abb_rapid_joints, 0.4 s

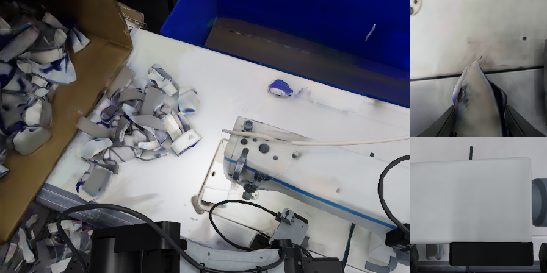R joints -13 77 98 -85 -6 -12, 273 -275 309, 47 0 -89, 1 -100 0, 98. L joints -68 107 68 -46 -23 -59, 192 -64 34, 40 8 -91, -11 -99 -13, 39. Camera 46 27 812, 40 15 -90, 36 -93 0
T_ROB_R: MoveAbsJ [-13.4,76.7,98.4,-84.5,-6.4,-12.2], vmax, fine, tool0;
T_ROB_R: g_MoveTo 98.1;
T_ROB_L: MoveAbsJ [-68.0,107.3,67.9,-45.6,-23.5,-59.3], vmax, fine, tool0;
T_ROB_L: g_MoveTo 38.8;

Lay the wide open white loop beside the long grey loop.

T_ROB_R: g_MoveTo 98.2;
T_ROB_L: MoveAbsJ [-67.9,109.3,66.6,-43.1,-25.9,-59.2], vmax, fine, tool0;
T_ROB_L: g_MoveTo 35.4;
